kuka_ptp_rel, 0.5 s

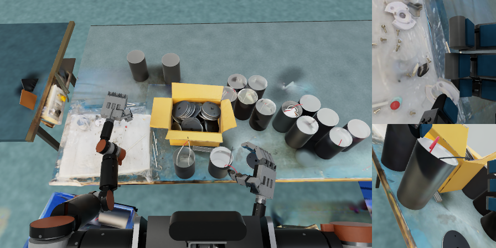R joints 104 -93 6 96 -87 -100 -59, 344 -172 193, 39 65 -66, -73 65 21, 110, tips -101 -43 147, -142 -172 142, -115 -192 138, -86 -207 137. L joints -114 -91 -100 59 -115 -17 -47, 700 394 65, 14 15 -98, 90 39 19, 0, tips -96 83 121, -85 93 119, -49 88 90, -24 103 80. Camera -18 33 1232, 48 2 -88, 0 -100 -2

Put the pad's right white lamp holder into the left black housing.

R: GRIP(112.7)
L: PTP_REL {A1 1.80, A2 6.26, A3 3.05, A4 3.68, A5 -0.64, A6 -14.26, A7 6.11}
L: SET_index({index_x 0.6, index_y -0.9, index_z -0.9})
L: SET_middle({middle_x -0.2, middle_y 0.5, middle_z 0.9})
